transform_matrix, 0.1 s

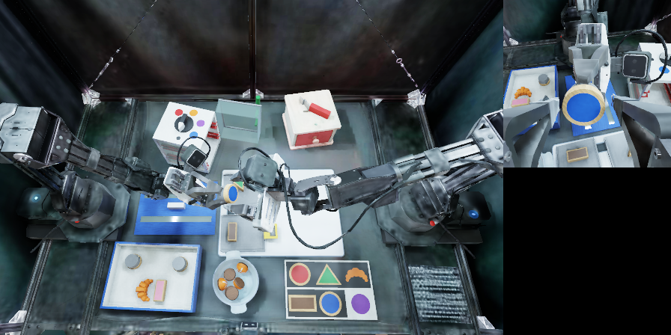R -41 37 292, 17 86 -49, 98 -19 -1, 49. L -40 54 283, -16 -86 48, -9 -47 -88, 36. Camera -255 -14 878, 42 1 -91, 1 -100 -1
right matrix: 0.100 0.981 0.165 -0.041 0.479 -0.193 0.856 0.037 0.872 -0.006 -0.489 0.292; gripper: 0.049
left matrix: -0.983 -0.090 -0.163 -0.040 0.186 -0.474 -0.861 0.054 0.000 -0.876 0.482 0.283; gripper: 0.036

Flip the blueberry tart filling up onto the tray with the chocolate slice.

right matrix: 0.100 0.982 0.162 -0.040 0.473 -0.190 0.860 0.037 0.875 -0.009 -0.484 0.295; gripper: 0.028
left matrix: -0.983 -0.090 -0.162 -0.039 0.185 -0.477 -0.859 0.054 0.000 -0.874 0.485 0.285; gripper: 0.025
